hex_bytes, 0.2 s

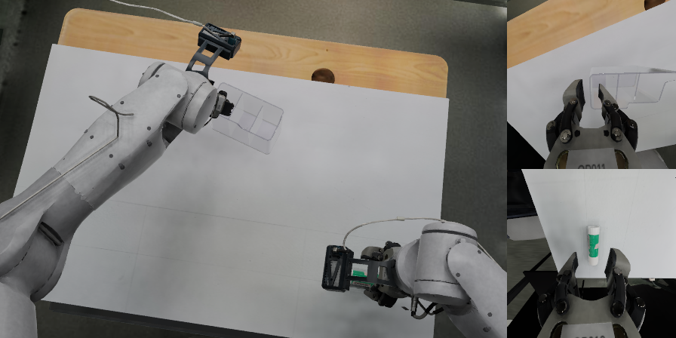R 203 1088 122, -24 97 4, 17 0 99, 51. L -70 1074 443, 18 91 37, 90 0 -44, 25. Camera 1158, 0 96 28, 100 0 0

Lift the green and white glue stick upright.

8007FD80F8008008009B4800800800800800800CBE
